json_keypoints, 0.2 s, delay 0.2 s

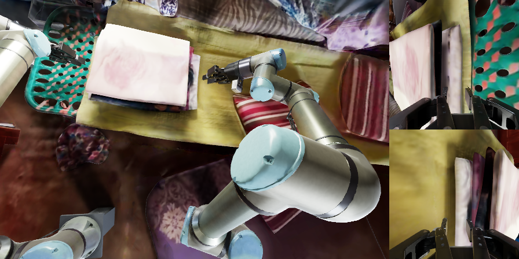R 645 -223 58, 8 70 -71, 7 71 70, 37. L 694 315 83, -6 -70 -71, 7 71 -70, 35. Camera 278 -71 836, 17 -11 -98, -2 -99 11
{"right": {"points": [635.9, -306.5, 143.2, 643.3, -242.6, 38.0, 647.1, -202.5, 77.8]}, "left": {"points": [701.9, 399.2, 168.2, 696.1, 334.4, 63.7, 692.2, 295.8, 102.2]}}

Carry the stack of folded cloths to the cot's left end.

{"right": {"points": [638.2, -293.7, 129.4, 645.3, -222.9, 30.8, 648.2, -195.3, 58.7]}, "left": {"points": [702.6, 385.7, 150.2, 695.3, 315.5, 51.2, 692.8, 287.5, 79.1]}}
